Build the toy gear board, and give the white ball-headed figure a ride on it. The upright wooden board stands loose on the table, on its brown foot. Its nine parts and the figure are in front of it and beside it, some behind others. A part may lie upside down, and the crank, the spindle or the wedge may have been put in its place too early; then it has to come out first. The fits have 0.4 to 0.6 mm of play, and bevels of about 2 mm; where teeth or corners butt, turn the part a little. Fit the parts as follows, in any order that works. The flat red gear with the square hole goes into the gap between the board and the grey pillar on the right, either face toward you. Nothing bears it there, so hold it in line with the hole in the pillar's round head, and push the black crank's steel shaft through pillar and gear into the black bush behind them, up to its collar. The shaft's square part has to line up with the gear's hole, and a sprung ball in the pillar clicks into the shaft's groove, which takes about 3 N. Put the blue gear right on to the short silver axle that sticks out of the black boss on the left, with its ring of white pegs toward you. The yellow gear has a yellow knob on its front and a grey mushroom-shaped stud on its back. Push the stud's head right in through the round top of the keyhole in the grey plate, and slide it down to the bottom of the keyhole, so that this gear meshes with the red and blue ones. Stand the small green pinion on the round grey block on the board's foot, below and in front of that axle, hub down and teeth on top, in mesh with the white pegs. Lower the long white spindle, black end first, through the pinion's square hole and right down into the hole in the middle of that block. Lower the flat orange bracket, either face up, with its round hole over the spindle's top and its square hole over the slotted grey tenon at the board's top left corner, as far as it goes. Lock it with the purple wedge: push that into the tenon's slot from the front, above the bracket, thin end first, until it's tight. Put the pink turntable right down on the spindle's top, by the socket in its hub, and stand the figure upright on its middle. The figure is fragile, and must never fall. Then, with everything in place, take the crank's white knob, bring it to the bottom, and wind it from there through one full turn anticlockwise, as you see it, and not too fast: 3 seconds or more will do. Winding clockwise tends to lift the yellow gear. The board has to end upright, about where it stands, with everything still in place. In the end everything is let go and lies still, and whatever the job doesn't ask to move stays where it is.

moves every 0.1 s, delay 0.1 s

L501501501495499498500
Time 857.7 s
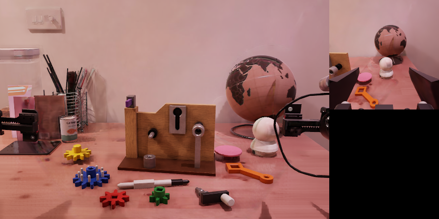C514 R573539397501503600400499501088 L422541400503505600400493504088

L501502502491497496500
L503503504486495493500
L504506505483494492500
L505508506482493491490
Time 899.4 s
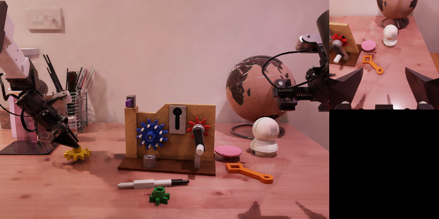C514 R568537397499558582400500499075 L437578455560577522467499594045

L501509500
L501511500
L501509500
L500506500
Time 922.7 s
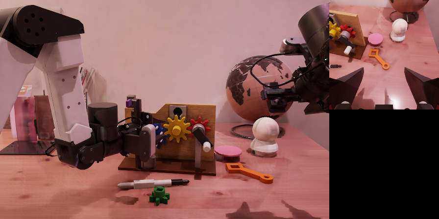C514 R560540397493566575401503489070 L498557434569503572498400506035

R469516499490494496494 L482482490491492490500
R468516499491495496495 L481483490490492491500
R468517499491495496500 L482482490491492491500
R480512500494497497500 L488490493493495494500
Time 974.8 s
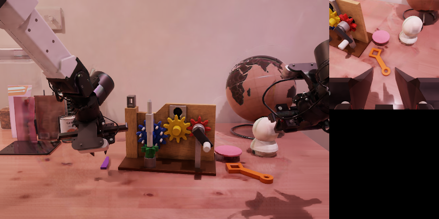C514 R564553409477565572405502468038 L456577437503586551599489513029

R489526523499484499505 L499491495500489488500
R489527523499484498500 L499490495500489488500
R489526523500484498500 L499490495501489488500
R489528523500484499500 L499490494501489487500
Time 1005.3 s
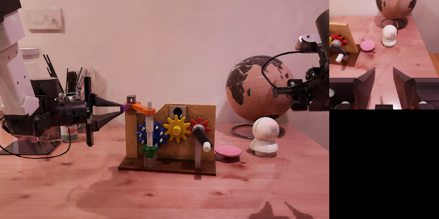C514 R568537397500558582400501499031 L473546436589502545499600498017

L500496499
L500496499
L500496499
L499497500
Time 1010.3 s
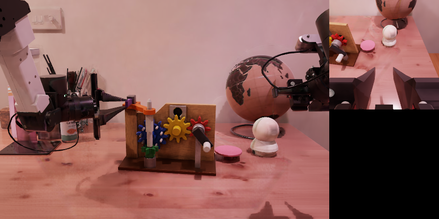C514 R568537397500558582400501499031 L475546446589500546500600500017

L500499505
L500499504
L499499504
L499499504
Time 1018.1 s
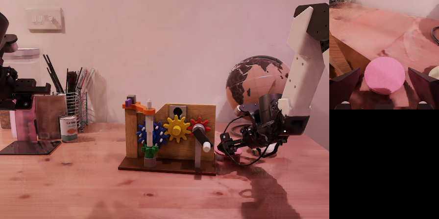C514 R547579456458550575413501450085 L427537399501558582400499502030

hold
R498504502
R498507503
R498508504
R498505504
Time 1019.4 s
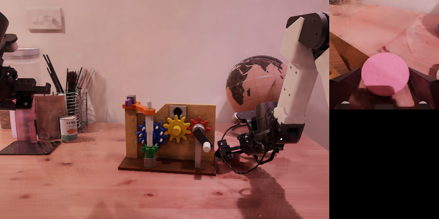C514 R545584458457550575413501450082 L427537398501558582400499502030

R501500501500501499460
R501500501500501499460
R501500501500500500460
hold
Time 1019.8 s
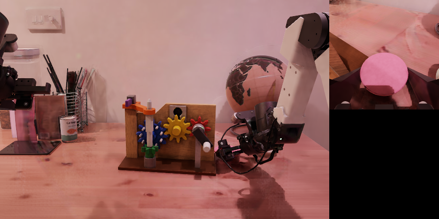C514 R545584458458551575413501450080 L427537398501558582400499502030

hold
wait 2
R499485499
R500469497
R502452490504500501490
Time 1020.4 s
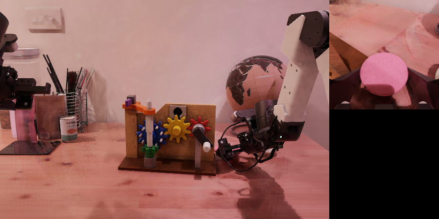C514 R545581458458551575413501450080 L427537398501558582400499502030

R504446481505500502490
R503445474506500504490
R502445471507500504490
R498447470507500504490
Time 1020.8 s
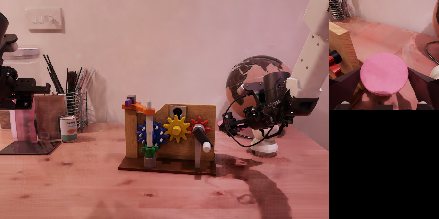C514 R546560451456544579413503450080 L427537398501558582400499502030

R494447471507500504490
R487447473506501505490
R482448474505502504490
R476450478503504503490
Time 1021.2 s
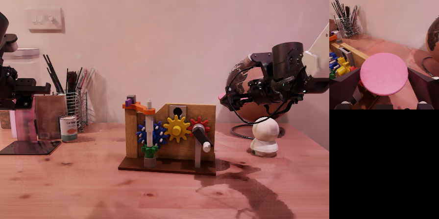C514 R542539440454533583413503450080 L427537398501558582400499502030

R472452482502505503490
R465455488500506502490
R461460491499506501490
R463473496497506500490
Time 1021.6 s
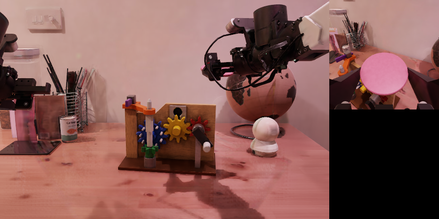C514 R528520434455529585412502453080 L427537398501558582400499502030

R467484500496506500490
R469489502495506499490
R481491502497505499490
R479496503497505499490
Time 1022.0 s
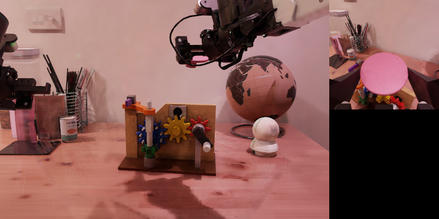C514 R514514434459534585410501456080 L427537398501558582400499502030

R473502505496505498490
R465504505495504498490
R478504504496503498490
R483509505496503499490
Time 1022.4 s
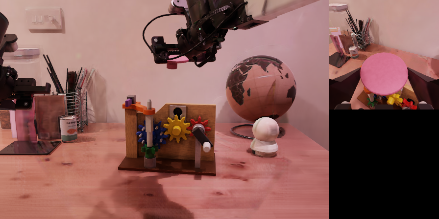C514 R502516435462540583409501459080 L427537398501558582400499502030

R479515507496503498490
R475521507495503497490
R482514504496502498490
R491512504498502499490
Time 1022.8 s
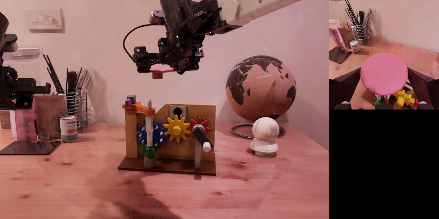C514 R493523437465547581408501460080 L427537398501558582400499502030

R495513505
R495514504500502500490
R496511503
R497507503500502501490
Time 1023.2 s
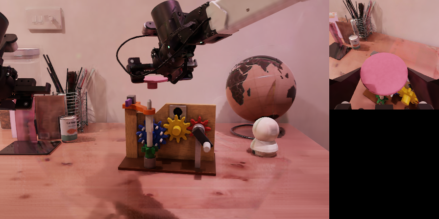C514 R491529438466550580408501460080 L427537398501558582400499502030

R498505503
R498505503
R498504503501501500490
R498505502
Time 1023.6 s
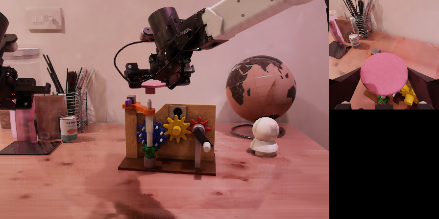C514 R489532439466551579408500461080 L427537398501558582400499502030

R498505502500501500490
R499502502
R500499502
R501496502
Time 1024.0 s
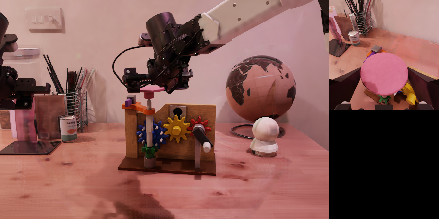C514 R489535439467552579408501460080 L427537398501558582400499502030

R501496502
R501496502
R501496502
R501497502
R501497501
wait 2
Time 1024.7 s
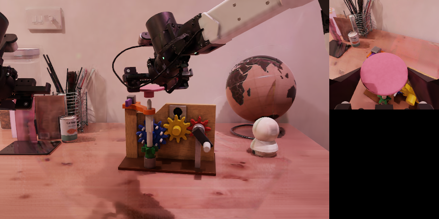C514 R489534439467551579408501461080 L427537398501558582400499502030

hold
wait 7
R499505499
R499509498501499499490
R499512498500498499490
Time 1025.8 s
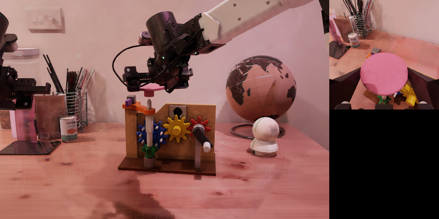C514 R489534439467550580408500461080 L427537398501558582400499502030

R500512499500497499490
R499508499500497499490
R499508499500499499490
R499509500500501499490
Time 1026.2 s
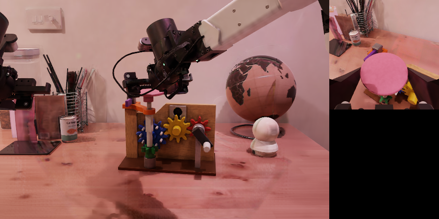C514 R488537438465550579408501460080 L427537398501558582400499502030

R501511500
R501511500499501499490
R500513499
R500512499
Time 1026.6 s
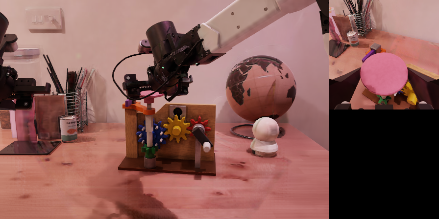C514 R489538439467549581408502462080 L427537398501558582400499502030

R500511498497500499490
R499512498497499499490
R499512498497499498490
R499512498497499498490
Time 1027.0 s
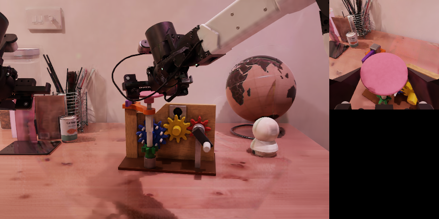C514 R489538439468548582407501463080 L427537398501558582400499502030

R499512498497498498490
R499510498497498499490
R499510498497498499490
R499509498497498499490
R499509498497498499490
R499509497497498499490
R499509497497498499490
R499509498497498499490
R499509498497498499490
R499508498498498499490
R499508498
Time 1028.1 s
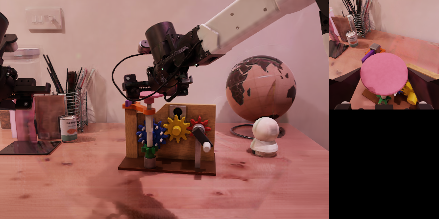C514 R489538439468548582407501463080 L427537398501558582400499502030

R499508498
R499508498
R500506500497505499490
R501504501497511499490
R502504500498503499490
R501504498499492500490
R500505497498485499490
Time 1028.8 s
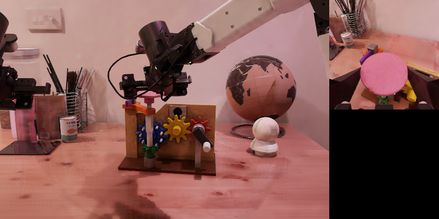C514 R489538439472549582405501468080 L427537398501558582400499502030

R499505496499483498490
R500500498500495498490
R502496500501507499490
R503497501501515499490
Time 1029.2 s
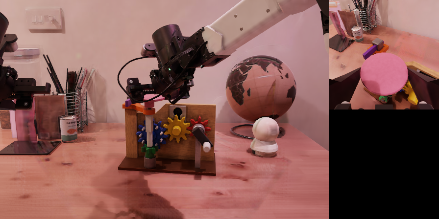C514 R489541439462552577410500456080 L427537398501558582400499502030

R504497502501518500490
R503496502501506500490
R502496500501494500490
R499496499501486500490
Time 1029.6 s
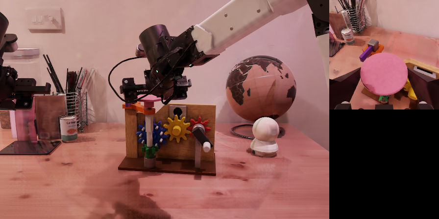C514 R489541439471552581406501466080 L427537398501558582400499502030

R498496498502485499490
R499496499502494499490
R501496499501504499490
R503496500501511499490
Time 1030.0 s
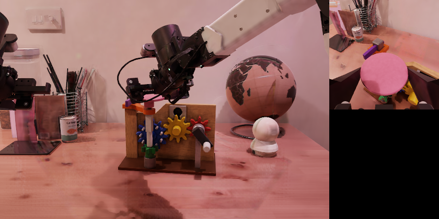C514 R489541439462552577411501455080 L427537398501558582400499502030

R504496500501513500490
R502497501501503500490
R500497502501493500490
R500496501501495500490
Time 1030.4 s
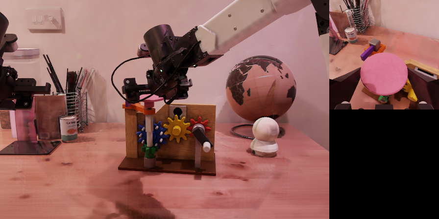C514 R489541439468552579408501462080 L427537398501558582400499502030

R501496499501502500490
R502496500501504500490
R502496500501503499490
R502496500
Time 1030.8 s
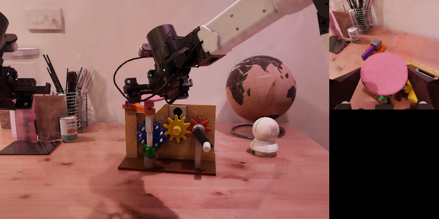C514 R489541439466552578408501460080 L427537398501558582400499502030

R502497500
R502497501
R502496501
R502497501
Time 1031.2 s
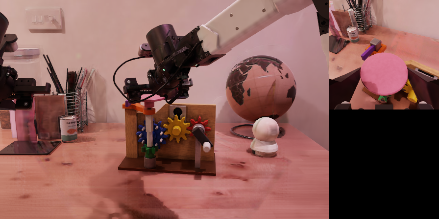C514 R489541439467552579408501460080 L427537398501558582400499502030

R501497501
R501497501
R501497501
R501498501
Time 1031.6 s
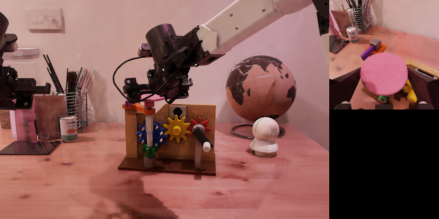C514 R489541439467552579408502461080 L427537398501558582400499502030

R501498501
R501498501
R501498501
hold
R500501500
R499504499501501501490
R499504499
R499504499
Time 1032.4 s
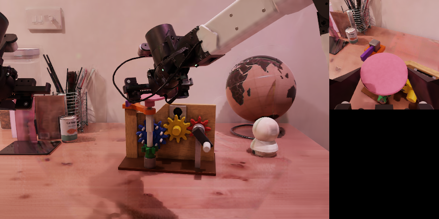C514 R489540439468551580408502462080 L427537398501558582400499502030

R499503499
R499503499
R499503499
R499503499
R499503499
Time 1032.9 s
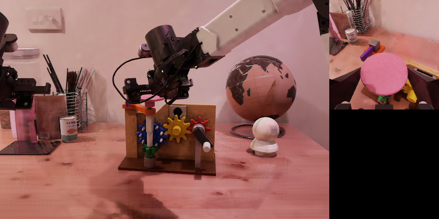C514 R489540439468550580407502462080 L427537398501558582400499502030

R498503499
R499502499
R499502499
R499502499
R499501499
R499502499
hold
R499501500500499500514
R500501500500499500508
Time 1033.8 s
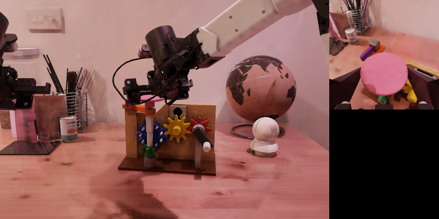C514 R489541439468550580407502462080 L427537398501558582400499502030

R500501500500500499507
R500498501
R501496502
R500496501
